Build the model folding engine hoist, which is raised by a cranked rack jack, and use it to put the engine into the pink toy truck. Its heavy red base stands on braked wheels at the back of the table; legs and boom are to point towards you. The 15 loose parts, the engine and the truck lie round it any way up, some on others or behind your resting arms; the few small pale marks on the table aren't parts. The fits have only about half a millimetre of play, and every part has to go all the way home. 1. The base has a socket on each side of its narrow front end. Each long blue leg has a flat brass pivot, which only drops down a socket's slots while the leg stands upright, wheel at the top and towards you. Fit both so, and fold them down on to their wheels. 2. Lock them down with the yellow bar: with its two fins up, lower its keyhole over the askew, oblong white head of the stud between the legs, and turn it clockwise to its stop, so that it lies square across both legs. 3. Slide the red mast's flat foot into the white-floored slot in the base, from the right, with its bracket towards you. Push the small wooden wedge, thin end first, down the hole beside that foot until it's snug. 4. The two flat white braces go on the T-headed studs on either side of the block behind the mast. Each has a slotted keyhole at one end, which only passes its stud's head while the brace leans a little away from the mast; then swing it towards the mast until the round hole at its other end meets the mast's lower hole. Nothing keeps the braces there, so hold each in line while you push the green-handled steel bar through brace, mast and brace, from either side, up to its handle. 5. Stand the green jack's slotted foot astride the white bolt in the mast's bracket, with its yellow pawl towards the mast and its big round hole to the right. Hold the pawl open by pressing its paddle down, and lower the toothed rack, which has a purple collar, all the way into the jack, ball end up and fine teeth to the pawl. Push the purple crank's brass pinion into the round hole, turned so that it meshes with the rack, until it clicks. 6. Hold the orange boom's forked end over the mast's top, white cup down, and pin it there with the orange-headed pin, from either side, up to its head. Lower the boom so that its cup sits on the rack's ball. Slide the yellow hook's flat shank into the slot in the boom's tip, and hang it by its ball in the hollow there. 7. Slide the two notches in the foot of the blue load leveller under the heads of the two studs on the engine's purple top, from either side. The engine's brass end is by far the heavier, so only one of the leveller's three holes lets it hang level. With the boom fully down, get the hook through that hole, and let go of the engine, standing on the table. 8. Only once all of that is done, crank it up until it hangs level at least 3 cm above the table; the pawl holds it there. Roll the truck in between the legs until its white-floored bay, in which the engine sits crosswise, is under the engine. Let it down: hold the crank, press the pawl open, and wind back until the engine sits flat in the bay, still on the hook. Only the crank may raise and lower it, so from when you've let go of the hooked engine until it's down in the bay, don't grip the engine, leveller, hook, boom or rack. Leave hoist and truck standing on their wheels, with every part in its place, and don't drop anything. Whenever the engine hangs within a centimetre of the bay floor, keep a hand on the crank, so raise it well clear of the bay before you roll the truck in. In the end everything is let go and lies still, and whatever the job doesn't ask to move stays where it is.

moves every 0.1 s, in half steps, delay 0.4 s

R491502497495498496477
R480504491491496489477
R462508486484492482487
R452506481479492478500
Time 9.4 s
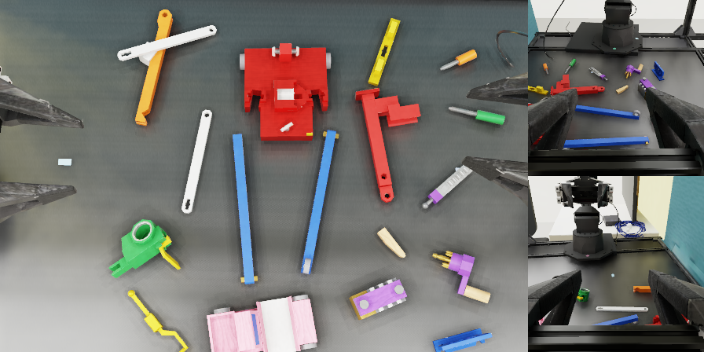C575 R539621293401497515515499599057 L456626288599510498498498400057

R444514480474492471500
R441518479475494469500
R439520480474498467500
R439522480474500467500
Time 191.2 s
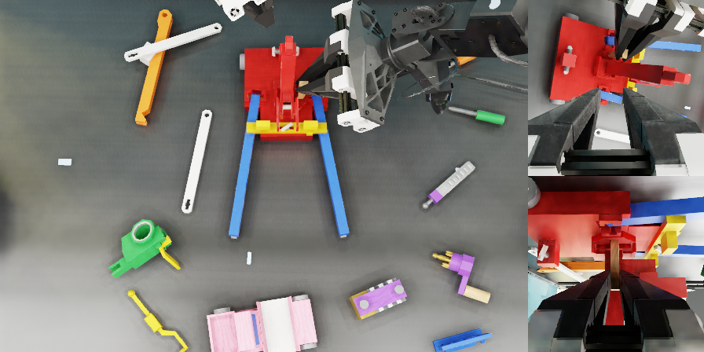C575 R507681328428570498502499400006 L498658340550582471520457412018

R502520499
R502514499
R502510496
R503508498
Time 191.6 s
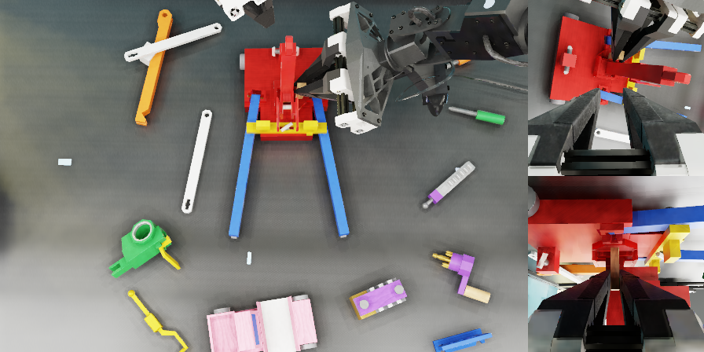C575 R507683328428570498502499400006 L498658340550582471520457412018

R503508498
R503506498
R503508498
R503508498
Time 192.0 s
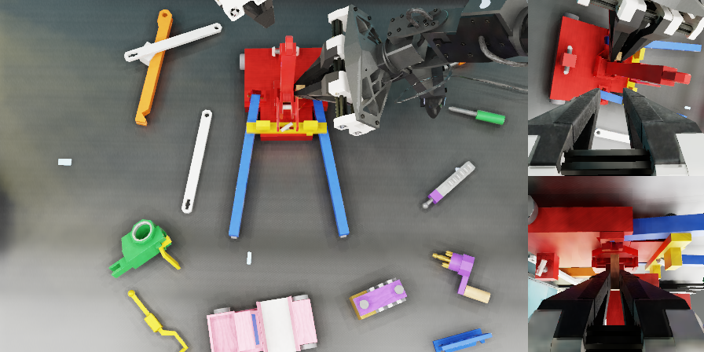C575 R506684328428569498502499400006 L498658340550582471520457412018

R501506497
R503506498
R503504498
R504508499
R503506498
R503506498
R503506498
R503506498
R503502498501500497514
R503496498501500497511
R503498498501500497507
R497492499
R496490498
R496488498
R496490498
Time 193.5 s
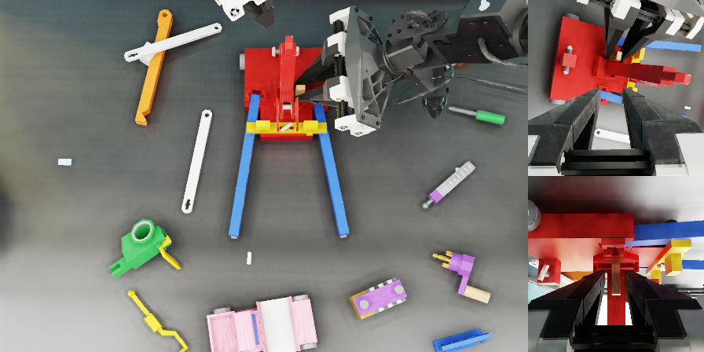C575 R507685329429571499501500400016 L498658340550582471520457412018

R496490498
R496490498
R496490498
R496492498
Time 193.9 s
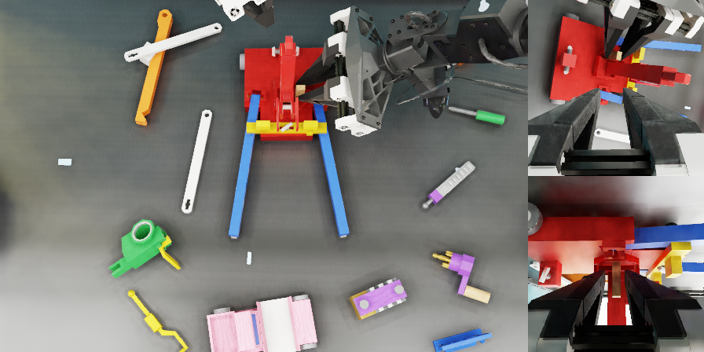C575 R508686329430571499501500400016 L498658340550582471520457412018

R497492499
hold
hold
hold
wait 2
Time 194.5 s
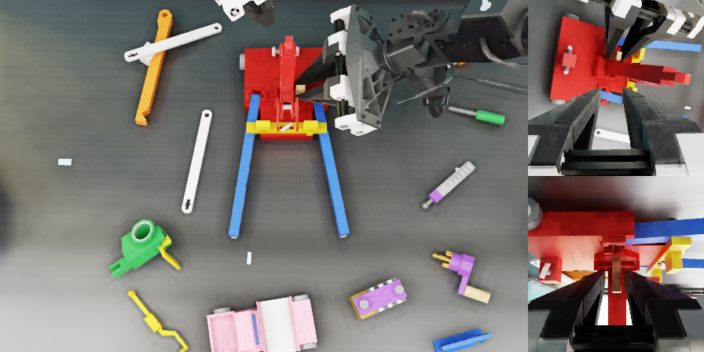C575 R507685329429571500501500400016 L498658340550582471520457412018

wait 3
R513486501 L493512497500502507517
R525472502 L487522494500504514517
R545456507499498503500 L478532495499506524510
R561448513499496503500 L473536496499508527500
R555460514 L477532494501508523500
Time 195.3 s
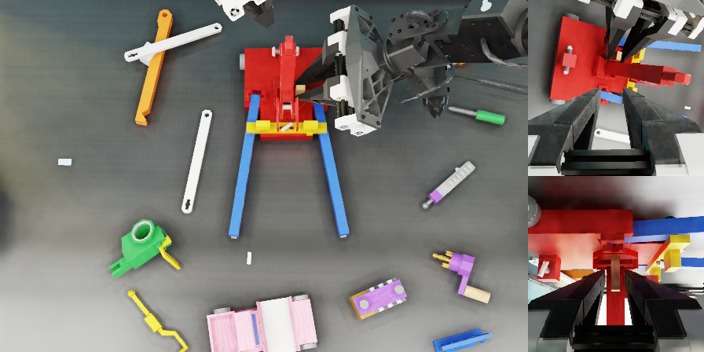C575 R507684328429571499501500400016 L498658340549582471520457412022

R555464512499494503500 L477528494501506523500
R562464507499488503500 L472530497500506526500
R570458509499486503500 L470532494500508529500
R578458509501486502500 L466532496502508532500
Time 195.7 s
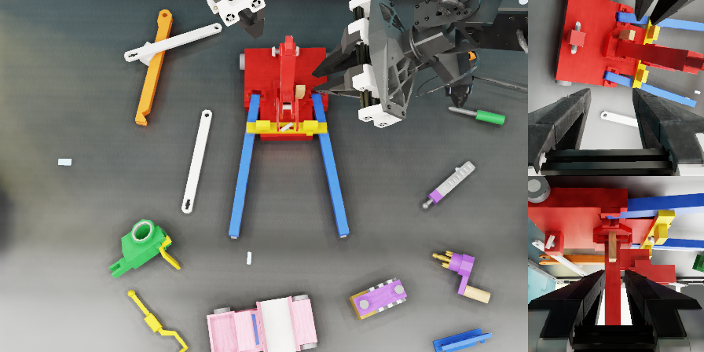C575 R514676328428569497504500400016 L493663340537588470524459412034

R578464502498486501500 L465532497503506534500
R568474498498488501500 L467528497502506529500
R564480496499490498500 L462526501505504533500
R561482494499490498500 L456526505506504539500
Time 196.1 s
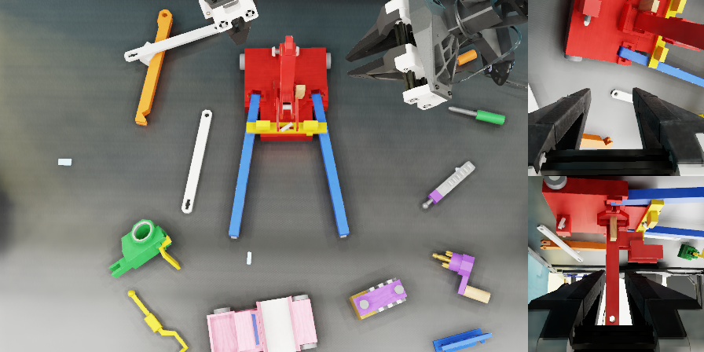C575 R524667329427567492511501401016 L487669341522592469528463411034

R541492497499494498500 L451528508508504545500
R522502500 L451526508508504545500
R508510502 L450518511510502544500
R504510502 L457512511511502538500
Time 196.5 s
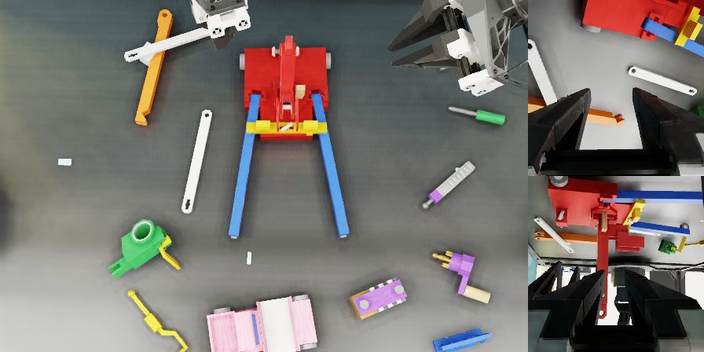C575 R535661329427567487519502402016 L480674342503595471534471410034

R505510504 L468506509510502529500
R505510504 L474504508508502526500
R502508503 L477502505508500523500
R502506503 L481502503507502522500
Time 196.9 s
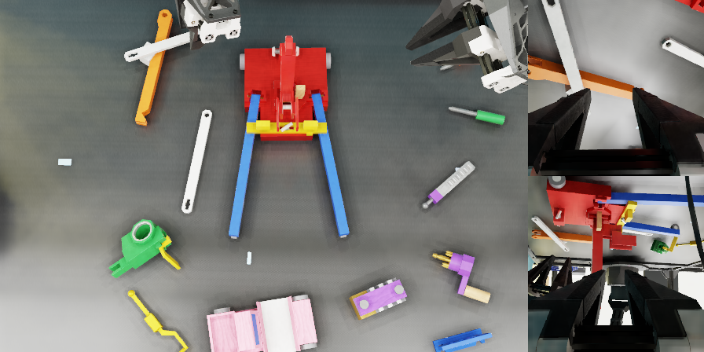C575 R539659328427567486521502402016 L471678345479594475540485410034

L485502503506502517500
L490500499506502513500
L491498501506502513500
L489496502506502513500
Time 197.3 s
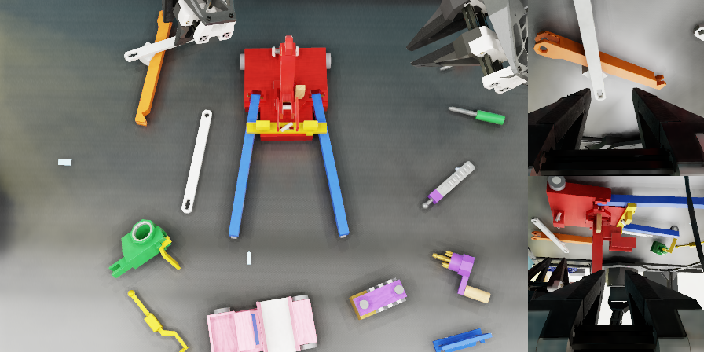C575 R539660328428568485521502402016 L466679347465591478542495410034

L487498502505500516500
L493498500505500511500
L498498497503502508500
L502498496
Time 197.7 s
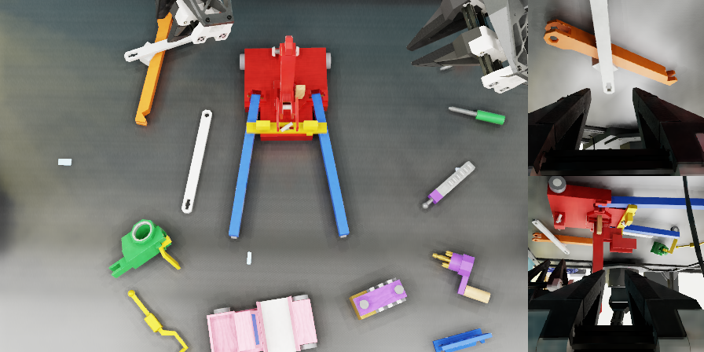C575 R539660328428568485521501402016 L464679349458589481543501410034

L501498494
L501498494
L501498494
L501498494
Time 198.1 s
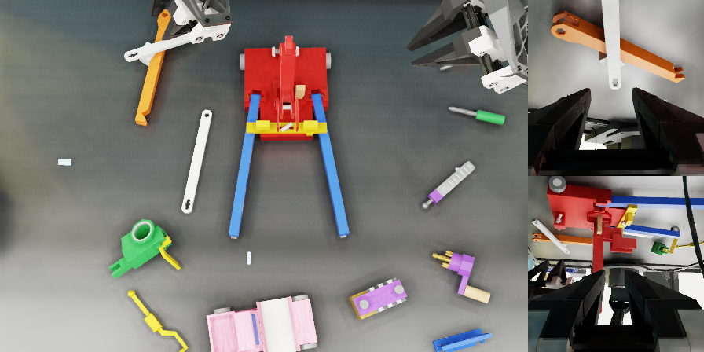C575 R539660329428568485521501402016 L462679349454587482543504410034

hold
hold
hold
hold
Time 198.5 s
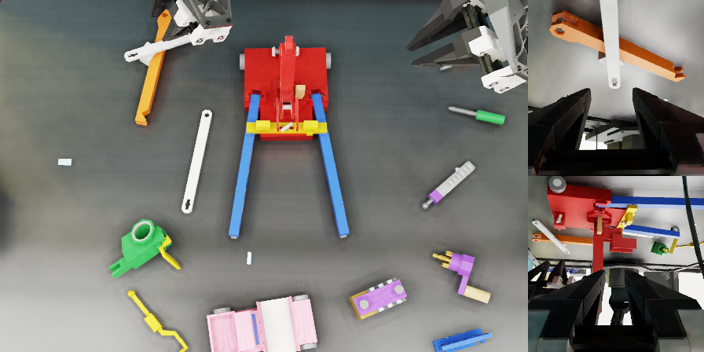C575 R539660328428568485521501402016 L462679349453586483543505410034

hold
L489516498504498495500
L482530495507496493500
L481528496507494493500
L482518498504496495500
L483514499
L481514500
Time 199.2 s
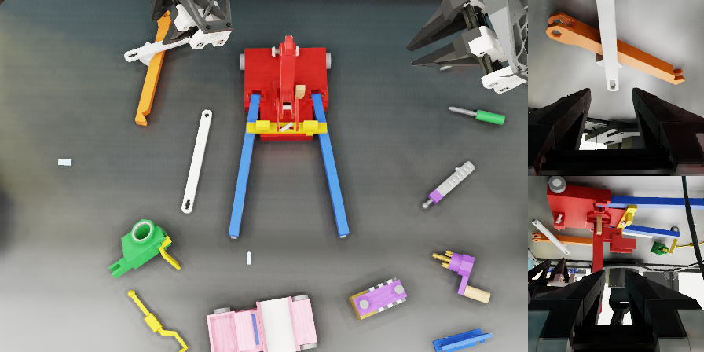C575 R539661328428568485521501402016 L462681348453587483543506410034

L484510501
L485508503
L483508504
L485508503
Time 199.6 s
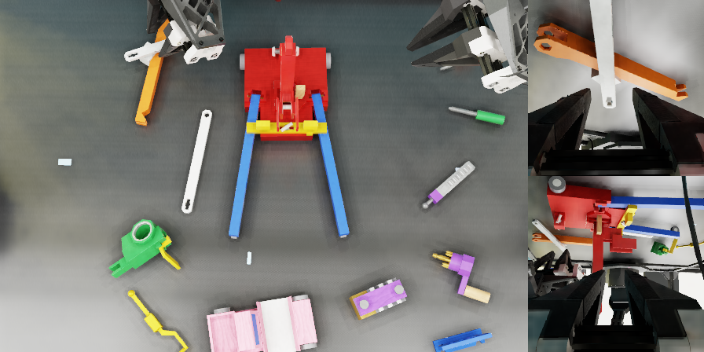C575 R539661328428568485521501402016 L460686347455588485544507410034

L486504504
L486504504
L488500503
L491496504
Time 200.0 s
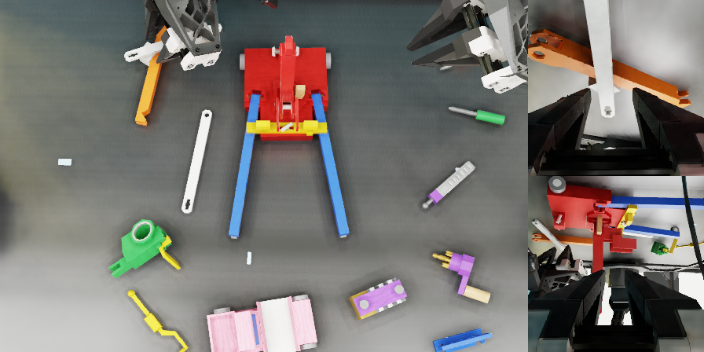C575 R539661328428568485521501402016 L458689346455588485543507410034

L491496504
L492494505
L493494504
L497496502
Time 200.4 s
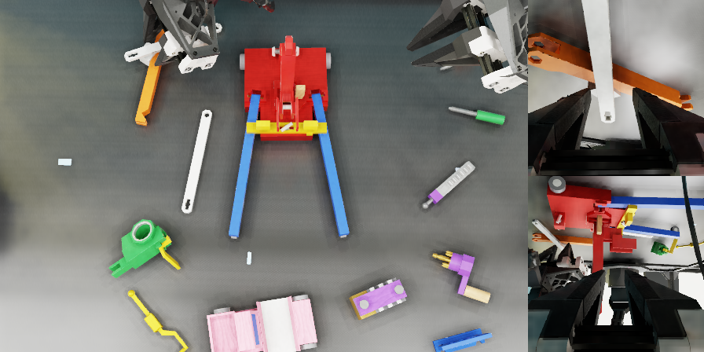C575 R539661328428568485521501402016 L458690346455588485543507410034

hold
hold
hold
hold
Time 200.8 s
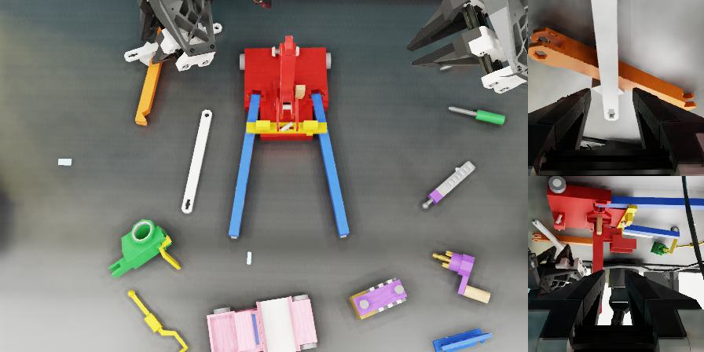C575 R539661328428568485521501402016 L457690346455588485544507411034

L500502500501500502466
L500500500501500502466
L500502500500500500479
L502500499500500500489
L502502499500500500489
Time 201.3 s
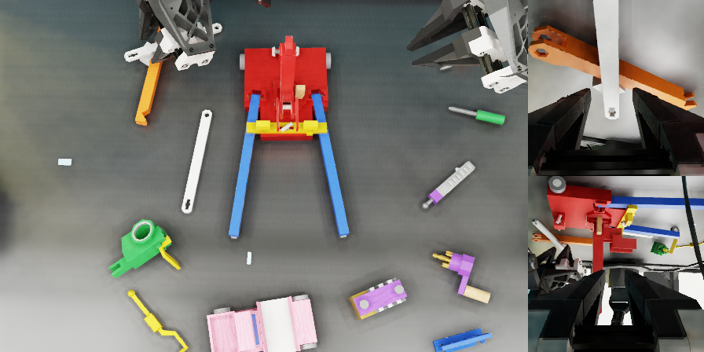C575 R539661328428568485521501402016 L457689347456588485545507411028

L502500499500500500489
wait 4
L502478499
L502456499
L494420494501502494490
L487396494505500490490
L467382486509500485490
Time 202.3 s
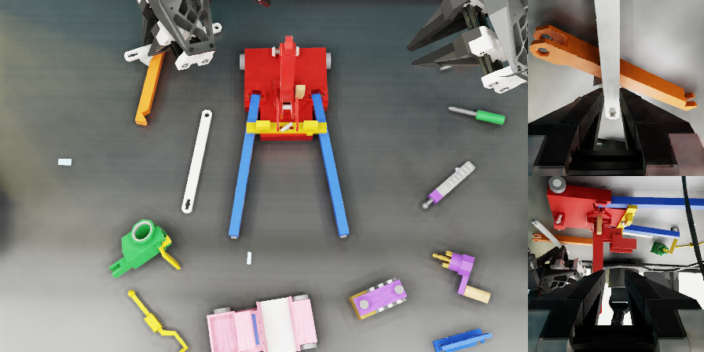C575 R539661328428568485521501402016 L456689347455588485545507411012

L448384472511500483490
L439396473516498480490
L435412478519496478490
L451446501527494475490
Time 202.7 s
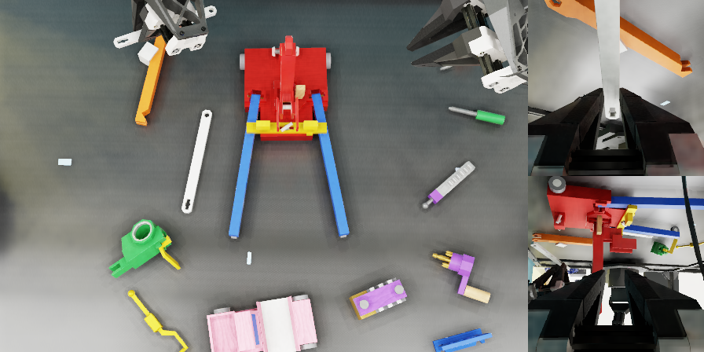C575 R539661328428568485521501402016 L455676346459590487546508412012

L467470519532492476490
L487492535534492475490
L496498545536492474490
L505502552537494473490
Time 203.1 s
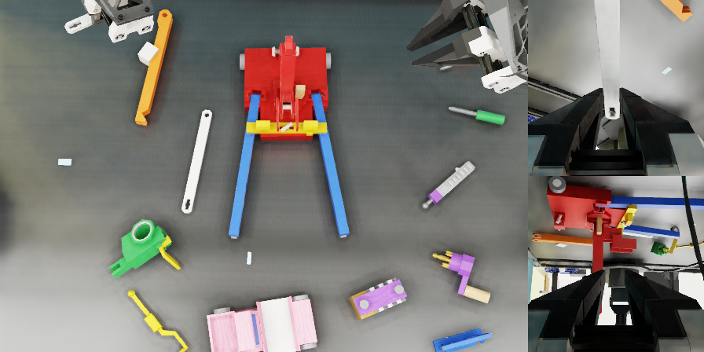C575 R539661328428568485521501402016 L446657341471596496548511413012

L510502556537494473490
L517502556535496473490
L521500558535496473490
L527496556535500470490
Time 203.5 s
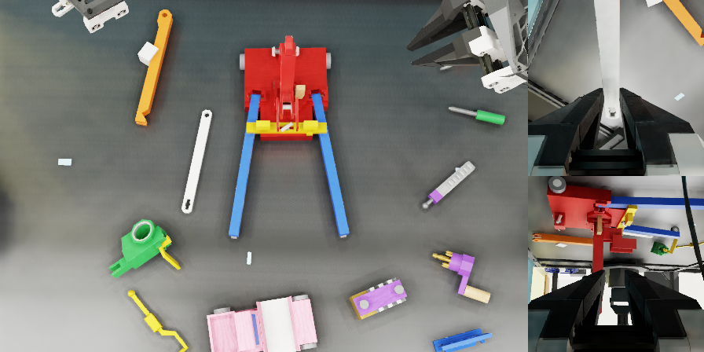C575 R539661328428568485521501402016 L443654347488598516556520419012

L531492554535502470490
L533488550532504469490
L535486546531504468490
L539484541528506465490
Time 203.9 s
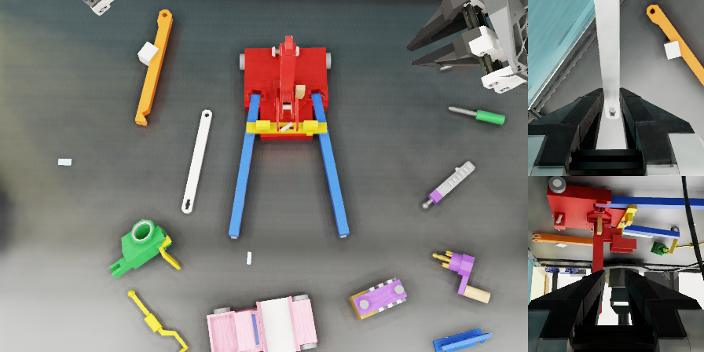C575 R539661328428568485521501402016 L446653356505593537563526427012

L542482535528510465490
L546480527525514465490
L546478520525516465490
L548478512522520464490
